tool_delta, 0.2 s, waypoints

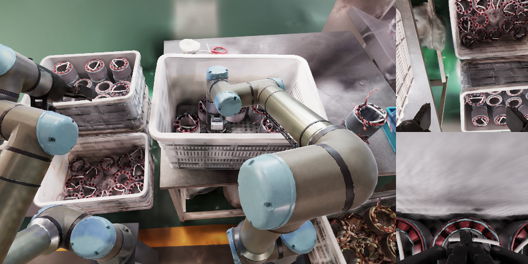R 55 840 485, -1 94 -34, -100 0 2, 0. L -394 551 490, 1 88 47, -100 0 1, 88. Camera 982, -2 84 54, 100 2 0

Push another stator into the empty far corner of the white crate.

R499500500500500500500
